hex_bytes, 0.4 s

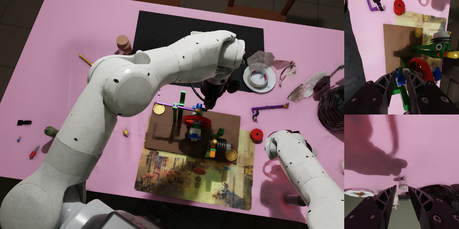R 526 902 152, 67 74 3, -1 -3 100, 27. L 126 784 308, -3 97 -25, -17 -25 -95, 18. Camera 960, 0 95 33, 100 0 0

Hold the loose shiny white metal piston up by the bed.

79680F81180579D7DEACD800800800800800800C77
